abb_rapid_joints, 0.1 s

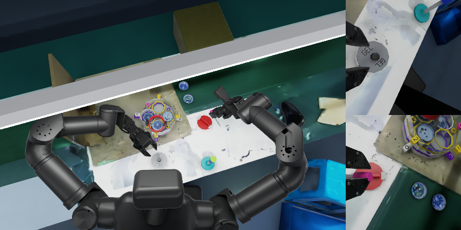R joints 52 -129 -31 -97 -92 31 26, 498 -250 163, 15 40 -90, 77 -62 -14, 17. L joints 62 136 40 -120 41 -1 -45, 270 67 152, -37 -44 -82, -76 65 0, 39. Camera 76 -48 1329, 32 1 -95, 6 -100 1
T_ROB_R: MoveAbsJ [51.9,-129.2,-31.5,-97.2,-92.1,31.5,26.3], vmax, fine, tool0;
T_ROB_R: g_MoveTo 16.9;
T_ROB_L: MoveAbsJ [62.0,136.2,39.9,-120.2,40.9,-1.0,-44.8], vmax, fine, tool0;
T_ROB_L: g_MoveTo 39.1;

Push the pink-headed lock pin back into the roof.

T_ROB_R: MoveAbsJ [53.6,-128.3,-35.1,-101.0,-93.5,24.9,23.5], vmax, fine, tool0;
T_ROB_R: g_MoveTo 0.0;
T_ROB_L: g_MoveTo 40.2;
